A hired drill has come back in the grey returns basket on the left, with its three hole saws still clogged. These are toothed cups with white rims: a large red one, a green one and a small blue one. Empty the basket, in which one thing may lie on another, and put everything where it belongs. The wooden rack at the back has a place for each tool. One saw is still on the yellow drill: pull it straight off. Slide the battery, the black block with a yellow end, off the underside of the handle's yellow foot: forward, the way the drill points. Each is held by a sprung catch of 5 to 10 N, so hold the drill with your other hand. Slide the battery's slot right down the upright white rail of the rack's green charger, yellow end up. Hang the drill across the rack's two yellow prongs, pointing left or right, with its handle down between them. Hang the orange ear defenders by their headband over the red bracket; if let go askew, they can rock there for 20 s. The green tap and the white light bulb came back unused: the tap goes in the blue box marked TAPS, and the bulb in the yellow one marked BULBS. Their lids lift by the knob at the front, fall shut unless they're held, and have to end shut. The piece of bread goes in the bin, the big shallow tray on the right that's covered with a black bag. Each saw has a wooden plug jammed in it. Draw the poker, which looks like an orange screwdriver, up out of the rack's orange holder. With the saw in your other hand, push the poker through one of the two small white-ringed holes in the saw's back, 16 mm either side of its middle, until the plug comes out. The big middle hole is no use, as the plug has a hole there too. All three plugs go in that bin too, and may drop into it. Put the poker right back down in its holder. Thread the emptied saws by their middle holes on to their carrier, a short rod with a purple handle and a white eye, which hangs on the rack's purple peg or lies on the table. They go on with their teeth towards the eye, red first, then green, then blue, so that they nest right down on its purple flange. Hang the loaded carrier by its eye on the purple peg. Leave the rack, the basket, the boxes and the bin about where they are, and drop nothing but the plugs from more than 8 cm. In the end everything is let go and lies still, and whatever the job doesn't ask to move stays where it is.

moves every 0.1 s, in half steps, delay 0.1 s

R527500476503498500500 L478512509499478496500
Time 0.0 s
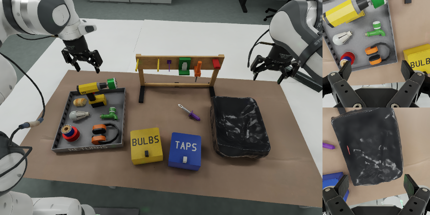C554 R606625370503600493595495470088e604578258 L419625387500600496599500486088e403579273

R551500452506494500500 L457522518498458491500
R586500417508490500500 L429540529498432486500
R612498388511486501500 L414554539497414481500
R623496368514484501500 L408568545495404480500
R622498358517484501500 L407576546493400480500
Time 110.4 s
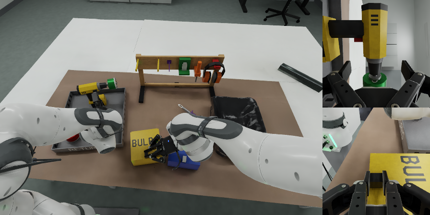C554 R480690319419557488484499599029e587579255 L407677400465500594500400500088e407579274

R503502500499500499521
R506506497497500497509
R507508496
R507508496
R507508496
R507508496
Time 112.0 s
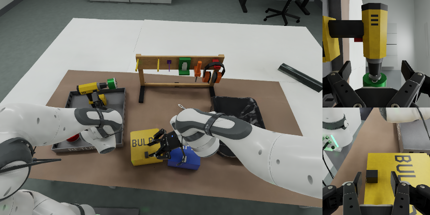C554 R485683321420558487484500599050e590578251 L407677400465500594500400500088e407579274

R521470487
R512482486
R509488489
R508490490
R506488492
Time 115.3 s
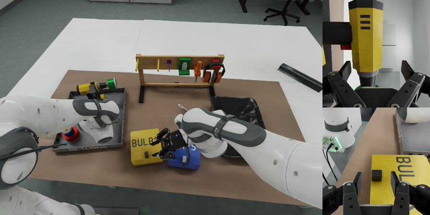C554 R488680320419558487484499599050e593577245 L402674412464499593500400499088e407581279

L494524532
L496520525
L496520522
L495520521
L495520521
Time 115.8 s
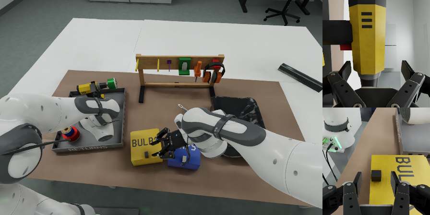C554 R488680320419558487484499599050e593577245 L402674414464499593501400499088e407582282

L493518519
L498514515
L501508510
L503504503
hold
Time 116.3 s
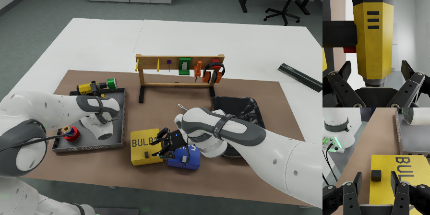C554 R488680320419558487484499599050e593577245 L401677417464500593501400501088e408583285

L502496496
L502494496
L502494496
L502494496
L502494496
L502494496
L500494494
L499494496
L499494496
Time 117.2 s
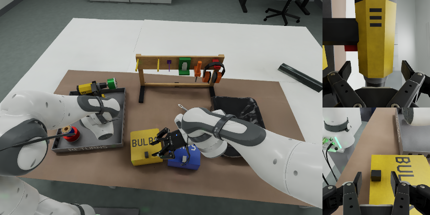C554 R488680320419558487484499599050e593577245 L401677417465500594500400500088e408583285

L499494496
L499494496
L499496496
L499496496
L497500494
L497500494
L499502496
L499502496
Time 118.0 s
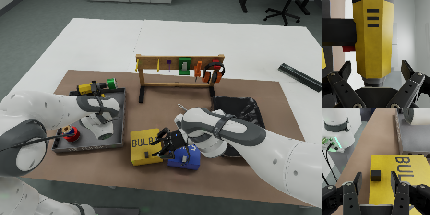C554 R488680320419558487484499599050e593577245 L401676416465500594500400500088e408583285

hold
hold
hold
hold
hold
R517482522488510508538 L500500500499500499460
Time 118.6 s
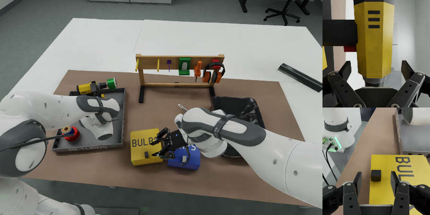C554 R488680320419558487484499599050e593577245 L401677416465500594500400500088e408582284

R537462544475518517538 L500500500499500499460
R563436575457530528537 L500500500499500499460
R578412599446538538526 L500500500500500500460
R588398612440544544515 L500494503503500500460
R587392615438546548500 L500494503503500500460
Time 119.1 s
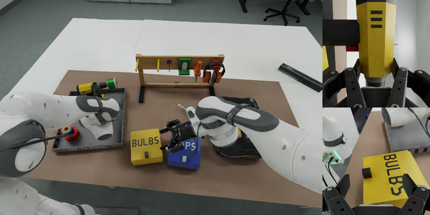C554 R499671333411545490500522598087e596577247 L401677416465501594500400501055e408582284

R583392613437548546500 L500494503503500500460
R580396613437546546500 L500494503
R579396615437546546500 L500474503
R580398619437546549500 L500456503
R579400617440544546500 L500414503
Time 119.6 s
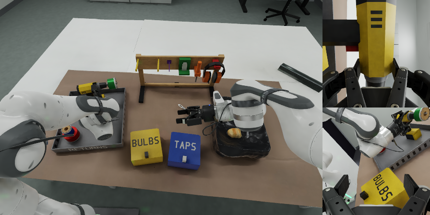C554 R517653353402520506517561578087e600577249 L401677416465501594500400501055e407582282

R580404613442542547500 L501374501
R567416596453536540500 L530354492503504503490
R557428581461530535500 L558346483504508504490
R534448553475518526500 L604366466504516504490
R518464532486510518500 L640392449507522505490
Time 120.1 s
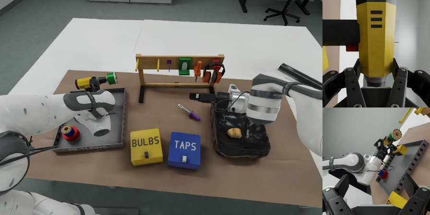C554 R529641369403506524518584552087e601577251 L407662415470503595498400503055e405579272

R509476519494506514500 L663416439505526506490
R506480516498506513500 L673428435505526506490
R506482513499506511500 L672430437504526504490
R506482513501504510500 L666426439506526503490
R505486509501502507500 L663420442507526505490
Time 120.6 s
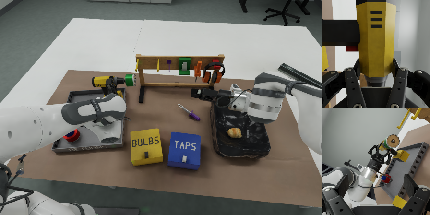C554 R529640371403503526516586549087e602577251 L440655403489503599498400503055e404577261

R505490506501502504500 L662418440507526505490
R501494504 L663418442507526505490
L666416442506526503490
L666416448507526502490
L664414452507524502490
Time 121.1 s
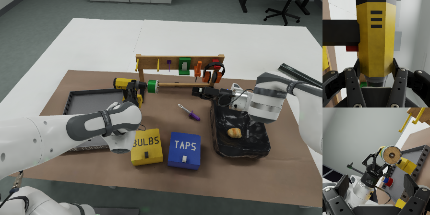C554 R530638372404501527514586549087e602577251 L471648391508503600499400503055e405577256

L639420463507520502490
L618428472507516502490
L574442490506508500490
L542452502
L523460511
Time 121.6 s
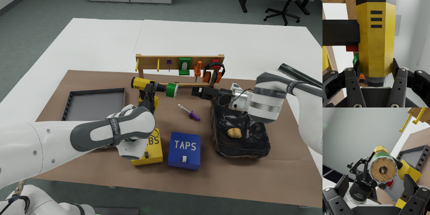C554 R530638372404501527514586549087e601577251 L489643384519502598499400502055e406577254

L518464514
L518464514
L518464514
L518468511
L515478508
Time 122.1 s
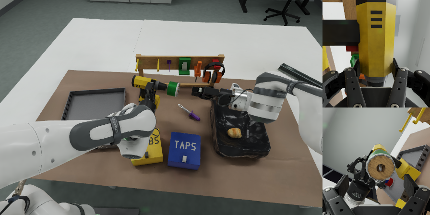C554 R530638372404501527514586549087e601577251 L490639385518500598499400500055e406577255

L508494506
L504504504
L500510503
L500508503
hold
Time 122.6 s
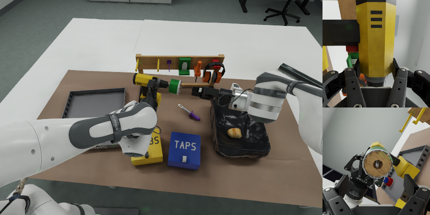C554 R530638372404501527514586549087e601577251 L491638386518500598500400500055e406577255

hold
L499496499
L499496499
L499496499
L499496499
R496500504 L499496499
R491502511500500503500
R475502517
R458500525
R435500529
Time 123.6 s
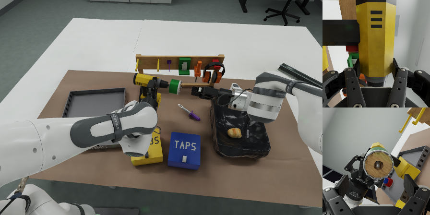C554 R528638373404500527514586549087e601577253 L491638386518500598500400501055e406577256

R418500531
R419500527
R428500525
R448500520
R462498518
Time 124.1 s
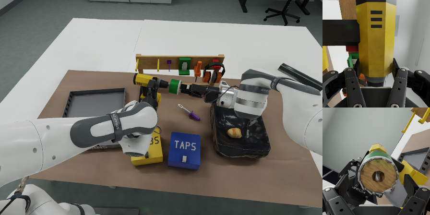C554 R516639377404500527514586549087e599578257 L491638386518500598500400501055e406577256

R477498513
R484498509
R488498505
R488498505
R490498504
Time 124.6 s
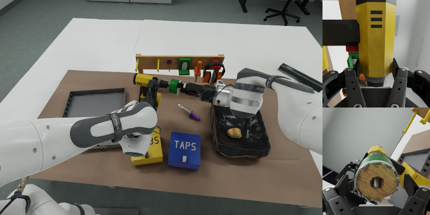C554 R514639378404500527513586549087e598579259 L491638386518500598500400500055e406577256

R494498503
hold
hold
hold
hold
hold
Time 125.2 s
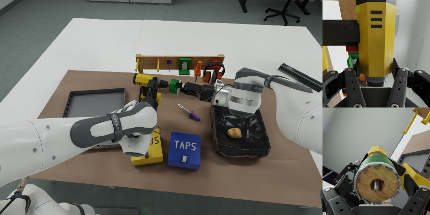C554 R513638379404500527514586549087e598579259 L491638386518500598500400500055e406577256

hold
hold
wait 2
R499500499500500500460
R499500499500500500460
R500500497500500500460
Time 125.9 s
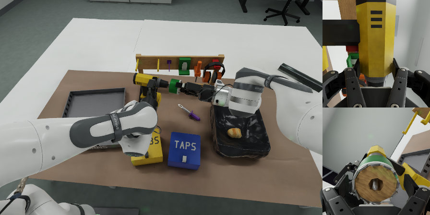C554 R513638379404500527514586549073e598579259 L491638386518500598500400500055e406577255

R501500499500500500460
R501500499500500500460
R501500499500500500460
R501500499500500500460
hold
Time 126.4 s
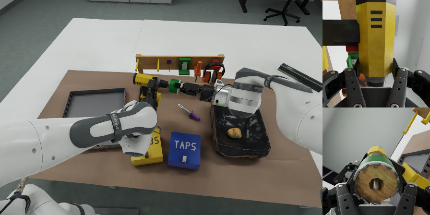C554 R513639378404500527513586549066e598579259 L491638386518500598500400500055e406577255

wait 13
R514498495
R526498493
R545498487
R562498482
R575498478 L493500504
R586500476 L488502508
R598500474 L479502513
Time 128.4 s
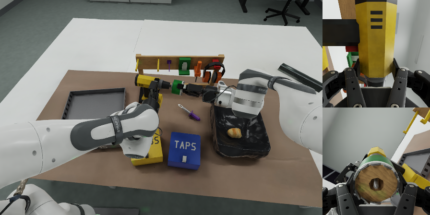C554 R518639377404498526512586549066e599579258 L494638384520500598500400500055e406577255

R598498471 L479500513
R584496459 L488500508
R570494453
R563496451497494494490 L506502497
R563498451496494493490 L507504499
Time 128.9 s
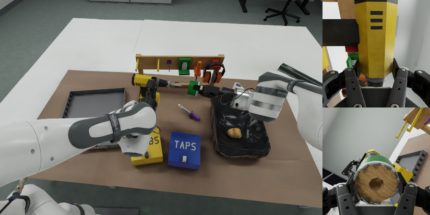C554 R536640376405499530514586549066e602577254 L490638386518500598500400500055e406577255

R532526461487498474490 L507504499
R502552469477500456490 L507504499
R466582480467506433490 L467498487
R440598487460508417490 L425490476
R427600496459510410490 L375480462
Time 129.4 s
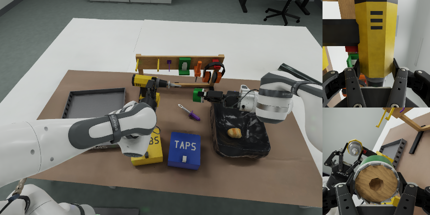C554 R539653373410531530540584537066e601577250 L489638385518500598499400500055e403577251

R425596506461512412490 L335468452
R430590518465512416490 L340464448
R436590528467512422490 L358466447
R441592537468514429490 L419478470508496479490
R442594544472514433490 L472492496512490457490
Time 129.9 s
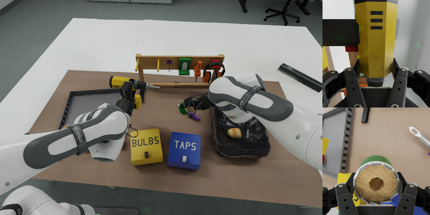C554 R527672370445581519584552515066e595578253 L462634379516500599497400500055e394578238

R440596546472514433490 L508510517519484434490
R434598546470514430490 L528526531524480419490
R434602543470514433490 L534542526529478415490
R440606546474514438490 L534554520531480415490
R458604549485510457490 L528556513531484429490
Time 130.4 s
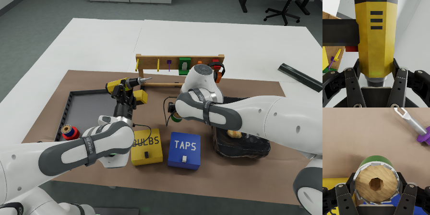C554 R518692371488599503599512503066e588586273 L461634378498477597450416479055e397578243

R474600545494508473490 L524548508527488443490
R491584538499506484490 L519532512517490466490
R503566530502506490490 L516518515508494482490
R503540527505506493490 L512508516502494490490
R499526525509504495490 L509502513500496494490
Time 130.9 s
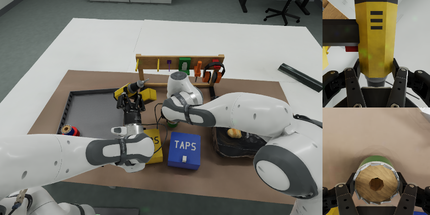C554 R515710374498600496600503501066e580597286 L463640378488468594433433468055e408577257

R495514521509504495490 L507502510
R493508519509504495490 L507504510
R495504518507504496490 L507506507
R495500518507504496490 L507508507
R496500520507504496490 L507510507
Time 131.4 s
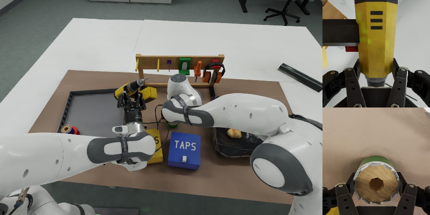C554 R515712374498600497600502501066e579598287 L463639378486467594432434467055e409577258

R495498518507504496490 L503508506
R495498518507504496490 L501506504
R495500515506502495490
R497500511 L497496500
R497500508 L497496497
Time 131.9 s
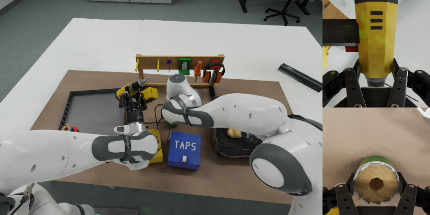C554 R515712376500600500600500500066e579598287 L464641380486468594433434467055e411577260

R498500504 L497496497
L499496496
L497496497
R503498497 L497496497
R503498497 L497496497
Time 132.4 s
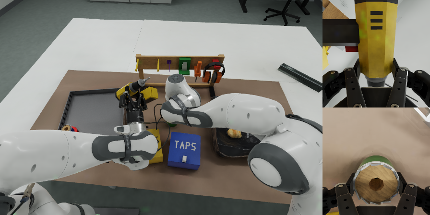C554 R514712377500600500600500499066e578599288 L464641380486468594433434467055e411577260

R502498496 L497496497
R502498496 L497496497
R502498496 L497496497
R503498497 L497496497
L497496497
L497496497
L497496497
L497496497
hold
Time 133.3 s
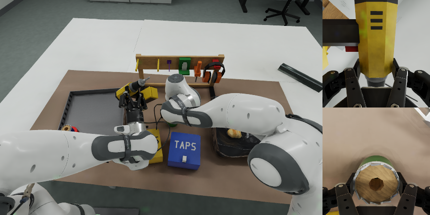C554 R514712377500600500600500499066e578599288 L464640380486468593432434467055e410577260

hold
hold
hold
hold
hold
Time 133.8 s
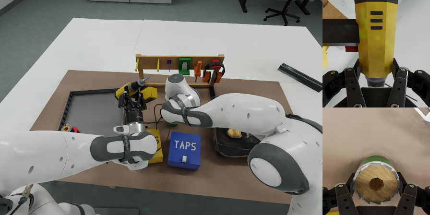C554 R514712377500600500600500499066e578599288 L463640379486467593432434467055e410577260

hold
R501498499500500500522
R501498499500500500522
R501498499500500500522
R501500499500500500518
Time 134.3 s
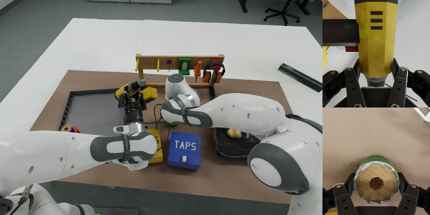C554 R514712377500600500600500499082e578599288 L463640379486468594432434467055e410577260

R500502497499500501506
R500504497
R500506497
R500506497
R499506499
R499506499
R499506499
R499504499
R499486499
R499466499
R499434499
R499404499
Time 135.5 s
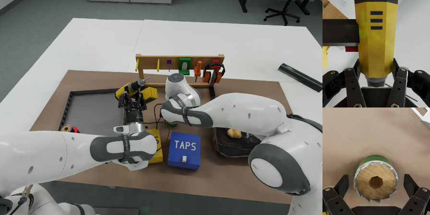C554 R515710377501600500600499499088e579598286 L464640379486468594432434467055e410577260

R496380498
R494368497
R489364497495502510492
R485364498492504515492
R477372507478516536492
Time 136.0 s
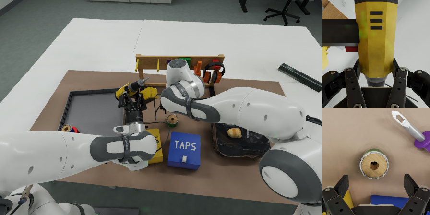C554 R515687377499600499600501497080e582593282 L464640379486468594432434467055e410577260

R474378516466528552500
R472392528457536566500
R468404537452542573500
R461422540451544577500
R454436541449544578500
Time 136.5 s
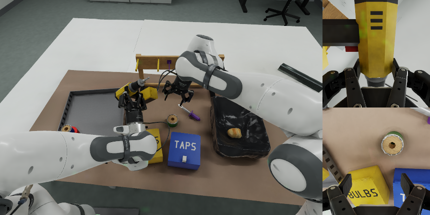C554 R511666378458589479588534467080e588593284 L464640379486468594432434467055e410577260

R452456543449544578500
R453466540449544578500
R456482537449546578500
R460494533448546577500
R466512531451546574500
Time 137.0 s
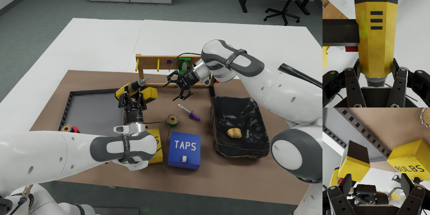C554 R504660386415546475549551429080e596598292 L464640379486468594432434467055e410577260

R467522529454548571500
R472524525460542560500
R478524520468534548500e533526524
R485512513481522530500
R491500511492514518500
